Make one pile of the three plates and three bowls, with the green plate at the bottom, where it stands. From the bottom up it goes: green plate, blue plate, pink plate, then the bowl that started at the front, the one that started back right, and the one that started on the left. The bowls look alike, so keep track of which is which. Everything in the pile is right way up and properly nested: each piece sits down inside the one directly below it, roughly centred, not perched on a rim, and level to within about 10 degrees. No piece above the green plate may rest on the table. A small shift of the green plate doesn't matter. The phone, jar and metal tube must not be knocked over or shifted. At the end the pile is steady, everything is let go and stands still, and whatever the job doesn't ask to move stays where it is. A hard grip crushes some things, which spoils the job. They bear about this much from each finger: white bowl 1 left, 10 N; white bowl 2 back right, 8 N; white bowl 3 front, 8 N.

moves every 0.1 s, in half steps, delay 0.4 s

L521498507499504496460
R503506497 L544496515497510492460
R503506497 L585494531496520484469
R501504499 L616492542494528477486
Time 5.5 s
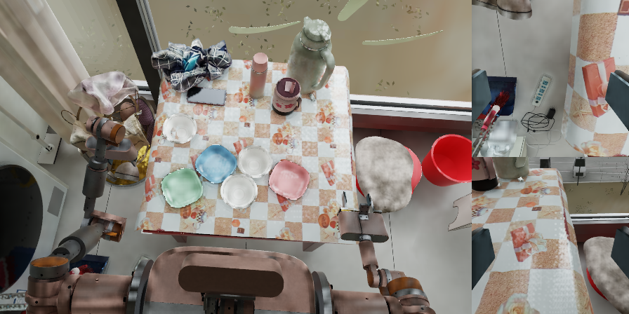C567 R612796339506533594600501493078e614775186 L407801369500600500600500492078e396779309

R501504499 L630490547491530475493
R501504499 L632490549491530475500
L633490547491532475500
L635490546491532475500e533444555
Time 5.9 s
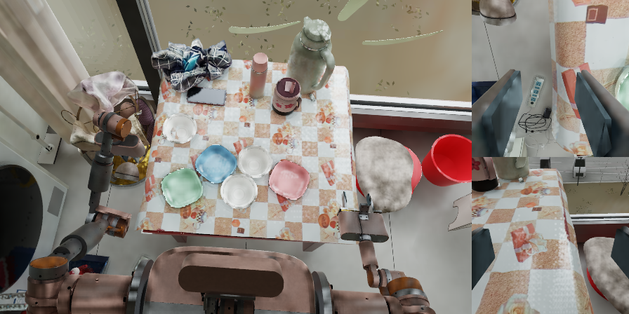C567 R612796339506533594600501493078e614775186 L418800374507600497598493483033e400777313

L620498538493526476500e521446549
L603506532493524479500
L565516514496516487500
L534522500497508494500
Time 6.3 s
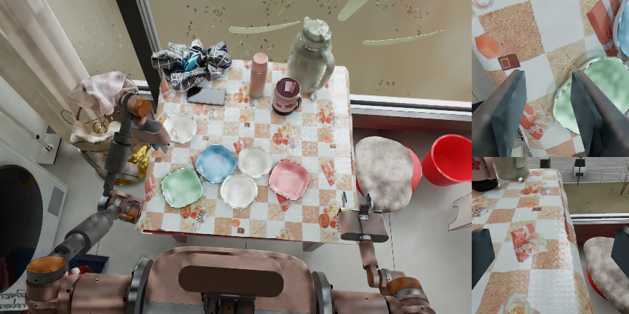C567 R612796339506533594600501493078e614775186 L444799384523597488589474463029e411769323

L514514497e486498503
L507504499e483498503
hold
L501498499
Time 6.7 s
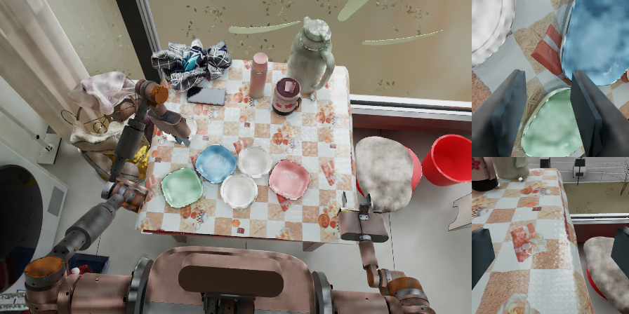C567 R612796339506533594600501493078e614775186 L461801389532593481580463452029e415761330

L504496499
hold
hold
hold
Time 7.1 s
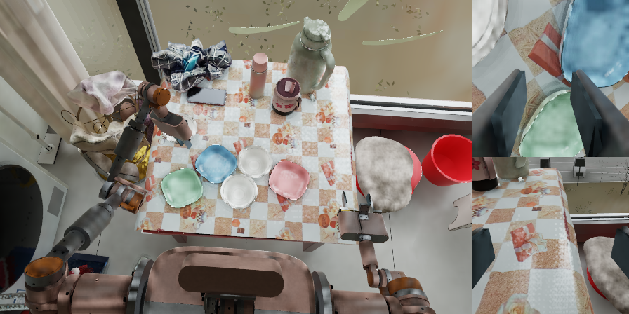C567 R612796339506533594600501493078e614775186 L462803388532593480579462452029e414761330

L513512496500504497500
L525524491499508499500
L540546486500510500500
L547566479500510500500e503512492
L537568477500506500500e491514492
L524562482
L513544487
L508528491
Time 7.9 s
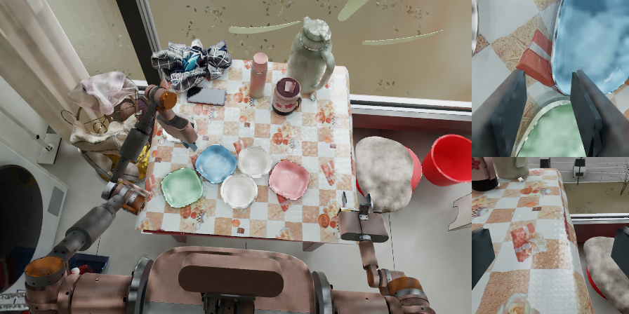C567 R612796339506533594600501493078e614775186 L469809387532592479576461447029e415762329

L504512496e489496506
Le487494507
hold
hold
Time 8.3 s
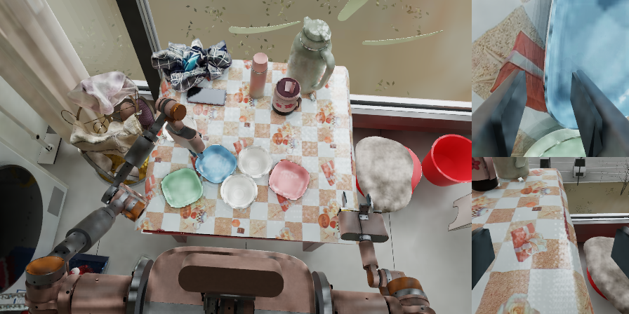C567 R612796339506533594600501493078e614775186 L473820383531592478575461446029e415765327

hold
R494500517490496501460 L499502504500500500471
R487498533479492504460 L496506507500500500471
R473488561462482507469 L497504506500500500490
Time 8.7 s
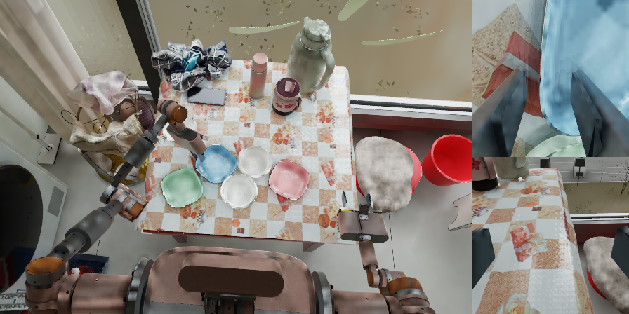C567 R612796339506533594600501493078e614775187 L474821383531592477575461446029e413765327

R465486578448476510485 L500502500e484490510
R464476579442474510494 Le482490510
R462478569442474510500
R461480560443472512500 L496488499
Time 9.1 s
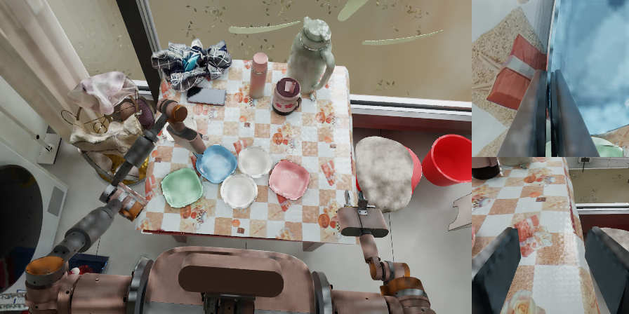C567 R610798343501546589600503497038e619780199 L474822384531592477574461446002e413764328

R459484553442474513500 L494474497499502501499
R456486550441474512500 L483446483500510500499
R452490545441472512500 L469424472500516500499e458486512
R451498538443476512500 L442422451500532500499e441488509
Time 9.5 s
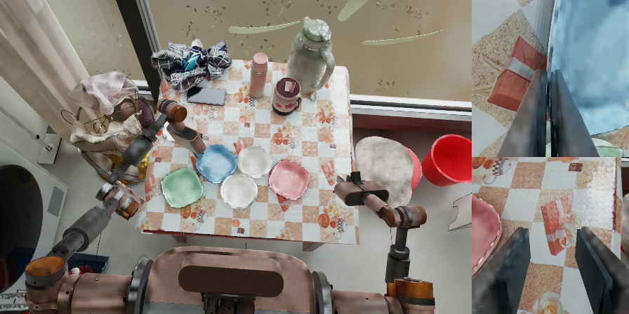C567 R602797355481578560598514512029e630790248 L473822384531592478575461446002e410763329

R452504531448478510500 L419428434500546500499
R465518516463484509500 L416444431500546500499
R476526504477492506500 L420458432500542500499
R487520499490496501500 L445486451500526500499
